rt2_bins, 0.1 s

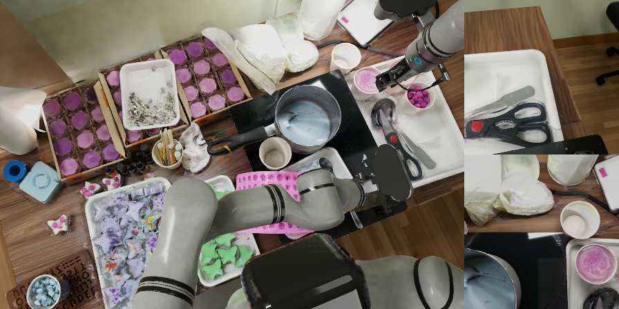R 329 -352 238, 9 0 -100, 0 -100 0, 19. L 128 -295 115, -11 -60 -79, -98 18 1, 31. Camera 133 59 1008, 22 -9 -97, -37 -93 0

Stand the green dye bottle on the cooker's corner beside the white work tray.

0 128 128 128 128 128 128 176 130 134 137 127 127 128 129
